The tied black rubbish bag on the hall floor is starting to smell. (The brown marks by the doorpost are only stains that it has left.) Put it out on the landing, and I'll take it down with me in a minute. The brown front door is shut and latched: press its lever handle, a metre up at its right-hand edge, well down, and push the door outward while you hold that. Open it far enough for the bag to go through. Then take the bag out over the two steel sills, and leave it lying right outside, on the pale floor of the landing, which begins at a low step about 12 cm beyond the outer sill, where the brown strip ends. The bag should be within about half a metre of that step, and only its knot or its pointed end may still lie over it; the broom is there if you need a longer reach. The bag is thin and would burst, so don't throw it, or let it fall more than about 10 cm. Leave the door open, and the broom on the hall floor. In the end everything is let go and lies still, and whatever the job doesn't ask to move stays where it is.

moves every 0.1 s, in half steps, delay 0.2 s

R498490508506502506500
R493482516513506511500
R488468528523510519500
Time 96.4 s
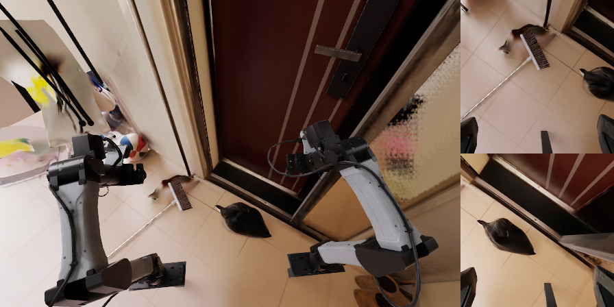C551 R564644354496588547599498512098 L410638340495586551599499511098

R487458530528512525500
R488446528534514531500
R490440527535516533500
R490440527533516534500
R490444531533516534500
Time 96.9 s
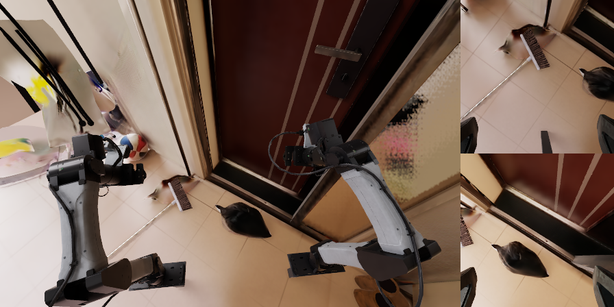C551 R560638363489577562599509507098 L410638340495586551599499511098

R490446531533516534500
R491446528533516534500
R493444527533518534500
R493442527534518536500
R495442528533518534500
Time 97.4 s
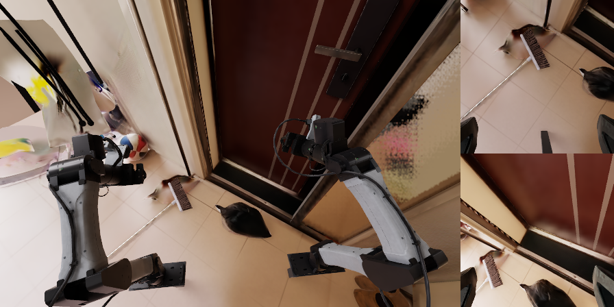C551 R556626373480555581595530502098 L410638340495586551599499511098

R494444526532518532500
R494444526532518532500
R499444526533520534500
R505446525533520534500
R511450524532520532500
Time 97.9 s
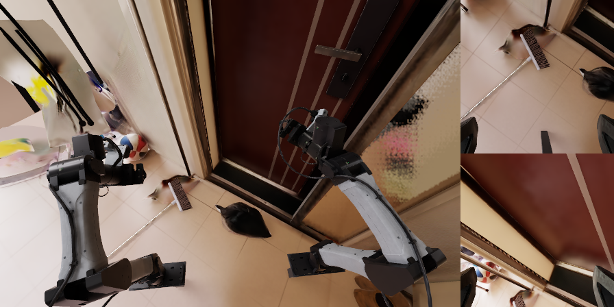C551 R553614382479528594586551504098 L410638340495586551599499511098

R519454521530520533500
R524458521530520532500
R526462522530518532500
R528466525530518532500
R529472530527518531495
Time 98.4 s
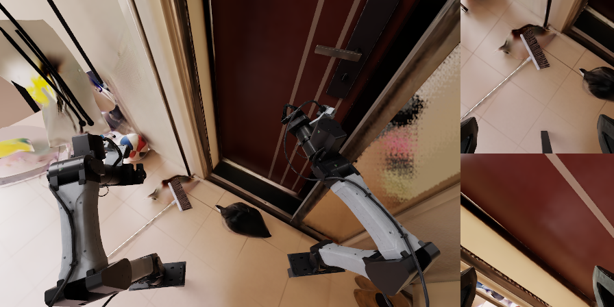C551 R555601388486498599572568511098 L410638340495586551599499511098

R531474531527520531495
R534472531527520531495
R536474530527520531500
R536474530527520531500
R536472530527520531500
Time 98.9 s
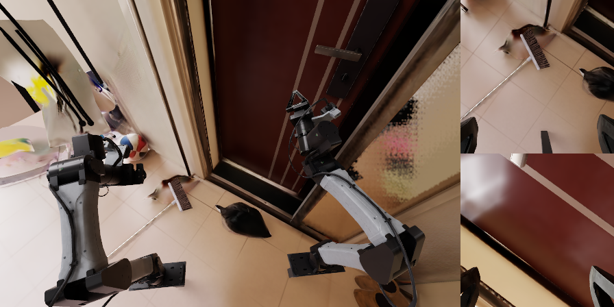C551 R559590392499471596557579524092 L410638340495586551599499511098

R536468530528520533500
R536456528530520533500
R538444522533520534495
R539442517533520534495
R536450514528516528500
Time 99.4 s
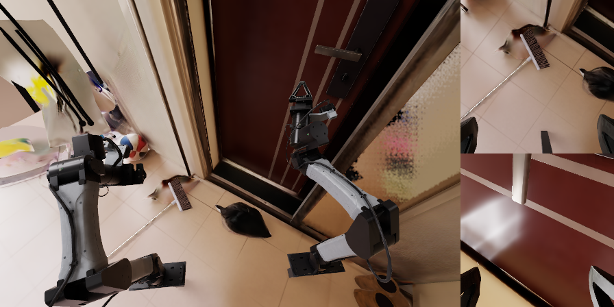C551 R565585399517454587543583536090 L410638340495586551599499511098

R532458512523514524500
R525466504516510516500
R518474499510508510500
R513478495507506505500
R512476493506504503500
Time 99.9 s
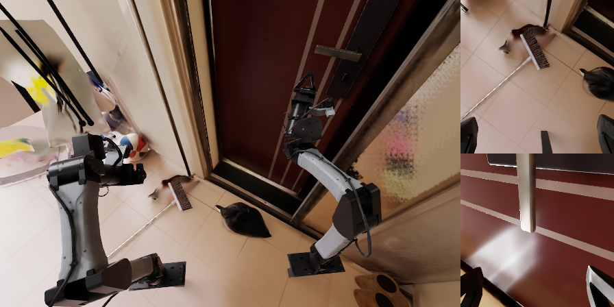C551 R569579402532446578533583545087 L410638340495586551599499511098

R510478494506502503500
R509478495506502503500
R507482496
R503490498
hold
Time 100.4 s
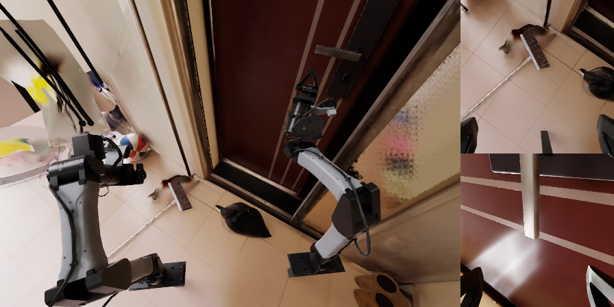C551 R571577402534445576532583546087 L410638340495586551599499511098

hold
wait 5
R509488516
R515476531
R523462549
R524456558
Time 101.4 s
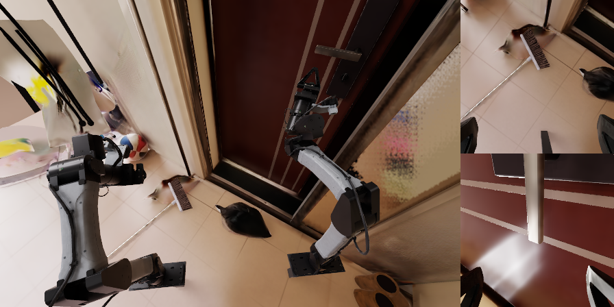C551 R572575403536444575532583547087 L410638340495586551599499511098

R523454561501494497500
R519454558503494498500
R514460552503492498500
R508468546501492497500
R505478536501492497491
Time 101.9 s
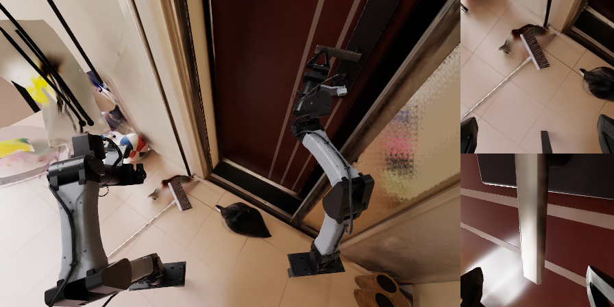C551 R580565414538445574533583545087 L410638340495586551599499511098

R501482527501492497491
R497490518499494498491
R493496516499494498495
R493500511499494498460
R490506510498494497460
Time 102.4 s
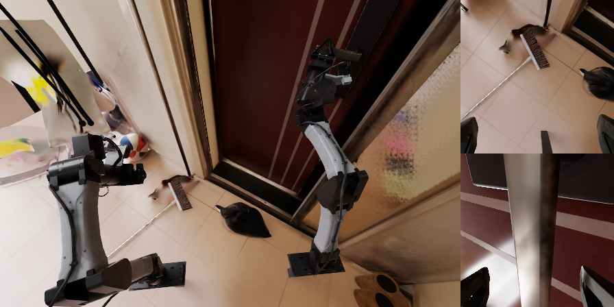C551 R583560420537444574532583546075 L410638340495586551599499511098

R492508509496496498460
R490508510496496498464
R491506508498496497475
R490504506498496497477
R490504506498496497477
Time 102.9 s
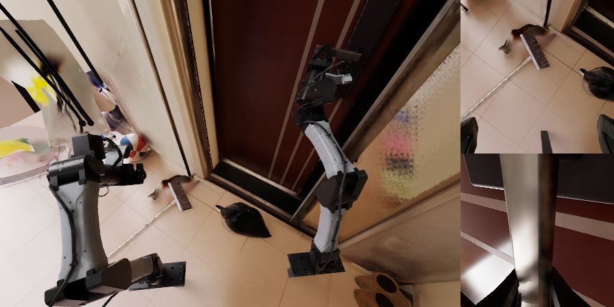C551 R583560421537444574532583546024 L410638340495586551599499511098

R490504506498496497477
R490512506493496488490
R491520505488496479490
R490534506481496467490
R491546505473498458490
R495552503471498452490
R499554503470500451490
R505556501467502450490
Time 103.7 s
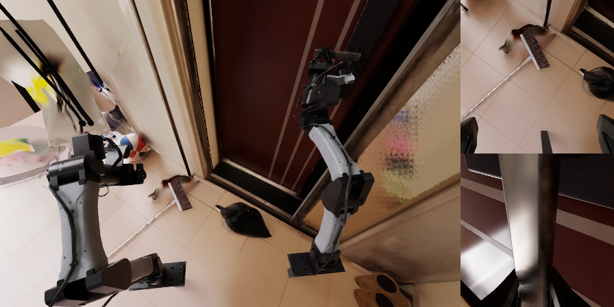C551 R582563421527445579542580542024 L409638340495586551599499511098

R514560504466504448490
R520560502468506447490
R524560502469508449490
R531558505472508451490
R536558507472508451490
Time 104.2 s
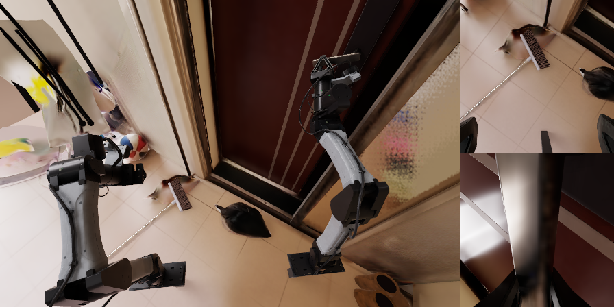C551 R581569420509452588561572533024 L409638340495586551599499511098

R539552512477510460490
R540548518481512467490
R540538526489512481490
R540530530494512490490
R537522536500512504490
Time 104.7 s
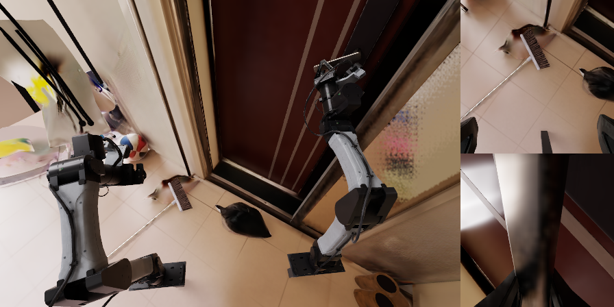C551 R582573421496460591571563531023 L409638340495586551599499511098

R535516542503514514490
R531512542505516520490
R528508541506516527490
R524506537507518528490
R523506533505520529490
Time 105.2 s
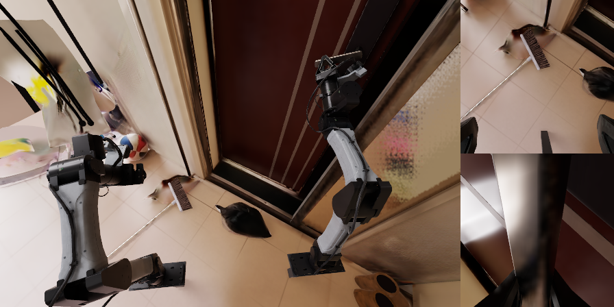C551 R584569424497453588562568539023 L409638340495586551599499511098

R524514526498522517540
R524524521492522507540
R525538523487522501540
R522538522490518503522
R520528514493516504515
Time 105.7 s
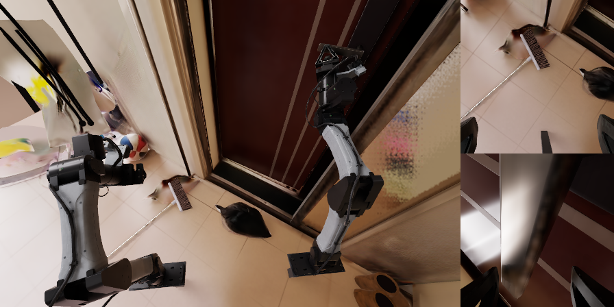C551 R585565426505448585553574542064 L409638340495586551599499511098

R519522510495514503505
R516518507497512502500
R514518508497510502500
R513516506495506503500
R508514507495504503500
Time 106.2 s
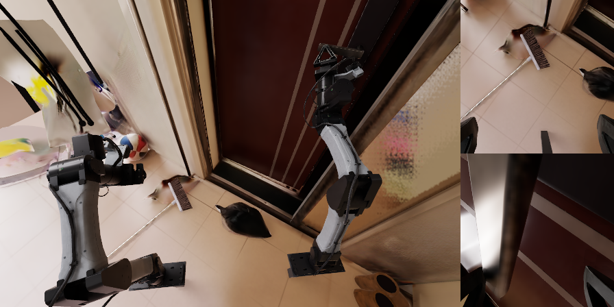C551 R586568427509449586555574539083 L409638340495586551599499511098

R504512507
R503508505
R499506503
hold
R496496498
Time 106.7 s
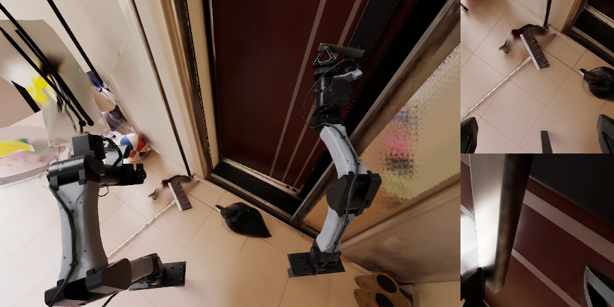C551 R587570428513451586555576535083 L409638340495586551599499511098

R495488496
R494484494506496499500
R495482491506496499500
R497482490506498499500
R497482490506498499500
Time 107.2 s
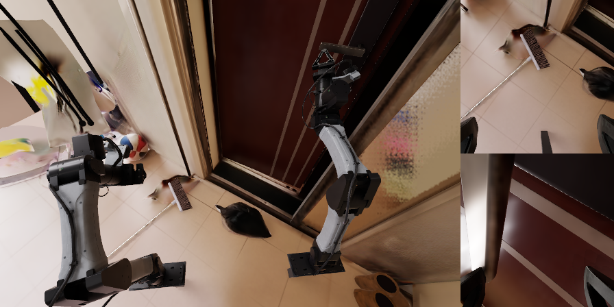C551 R587572430513453587555577533083 L409638340495586551599499511098

R497482490506498499500
R496484493
R496486493
R499488494
R499488494
R500492496
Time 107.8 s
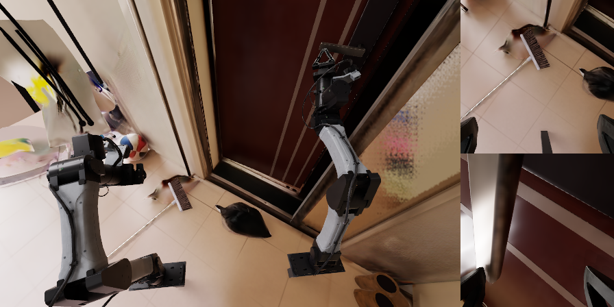C551 R587571429512452587555576534083 L409638340495586551599499511098

R501494497
hold
hold
R492514474
R482526448
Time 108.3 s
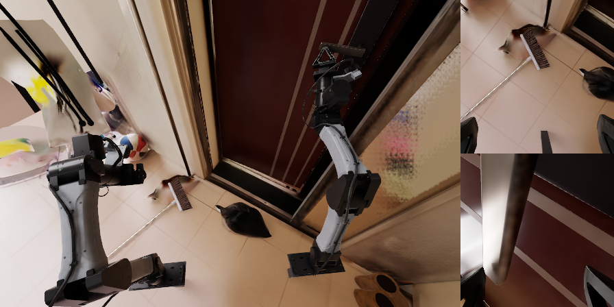C551 R587570428512451586555576536083 L409638340495586551599499511098

R485528453
R480528449494504501494
R476538447495506503494
R478546453493508504500
R482560476490510506487
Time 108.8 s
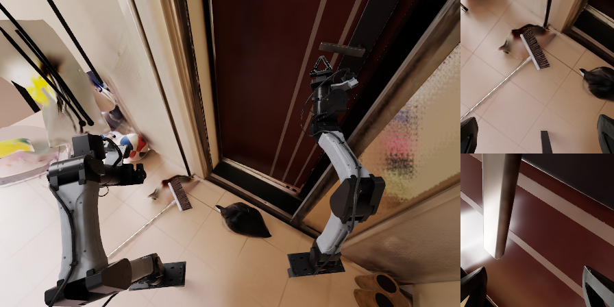C551 R584576424511452587555576535079 L409638340495586551599499511098

R486570492488512507487
R484582500485514506494
R492558498489512504500
R492564502487514505487
R491576508485514506487
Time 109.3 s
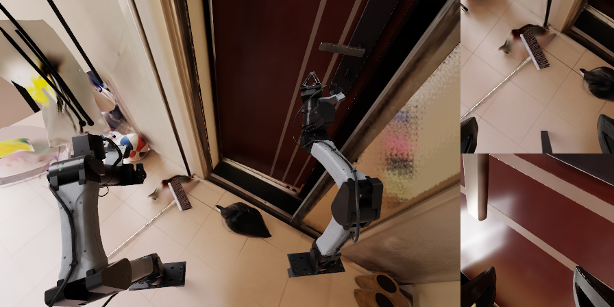C551 R579589422516457589554579529065 L409638340495586551599499511098

R482600517481514506494
R487590517481512504500
R487600521479512503487
R489602520479514503487
R481612523478514506494
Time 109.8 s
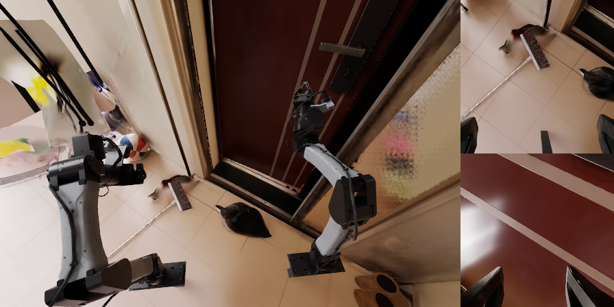C551 R577599423522462590552583522050 L409638340495586551599499511098

R485596518479512503500
R490600515480512505489
R495600512481512506489
R494616513479512507495
R493600511481508506500
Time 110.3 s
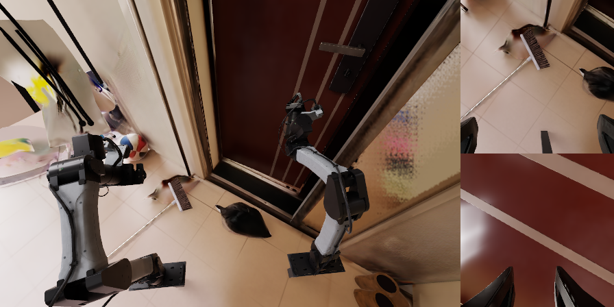C551 R574612427528470591551585512033 L409638340495586551599499511098

R498600508482508508491
R500600504484508509491
R501616506481508511500
R499602505482506508500
R499600503483506510492
